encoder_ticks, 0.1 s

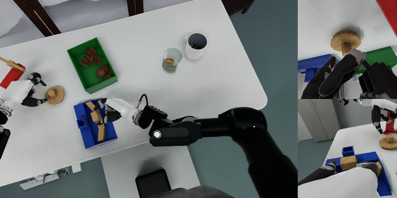R joints 50 -1 9 81 -55 -27 -24, 372 131 93, -14 94 -31, 98 8 -21, 51, tips -18 131 188, -13 189 188, -25 143 149, -46 147 143, -68 151 138. L joints -65 39 14 -47 66 7 -19, 526 313 65, 0 -62 -78, 98 -15 12, 50, tips 44 109 189, 43 193 192, 49 130 148, 69 135 140, 89 138 129. Camera 191 -17 810, 26 -7 -96, -26 -96 0
2623,2035,2147,2968,1422,1736,1778,51,-18,131,188,-13,189,188,-25,143,149,-46,147,143,-68,151,138,1303,2497,2202,1513,2798,2124,1831,50,44,109,189,43,193,192,49,130,148,69,135,140,89,138,129

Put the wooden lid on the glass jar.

2629,1938,2158,3062,1423,1731,1754,58,-18,131,188,-13,190,188,-25,143,149,-46,147,143,-68,151,138,1303,2497,2202,1513,2798,2124,1831,50,44,110,189,43,193,192,49,130,148,69,135,140,89,138,129
